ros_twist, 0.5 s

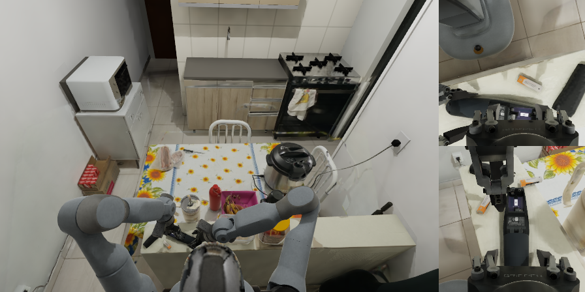R 331 109 172, 20 54 -82, 94 -35 -1, 61. L 330 197 216, 0 -1 -100, 25 97 -1, 57. Camera -101 3 1313, 70 -4 -72, -3 -100 3

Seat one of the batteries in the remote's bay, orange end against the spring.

right_twist: {linear: {x: 0.002, y: -0.001, z: 0.000}, angular: {x: -0.01, y: -0.01, z: 0.00}}
right_gripper: {position: 0.060}
left_twist: {linear: {x: -0.011, y: 0.059, z: 0.000}, angular: {x: -0.08, y: 0.38, z: 1.62}}
left_gripper: {position: 0.058}
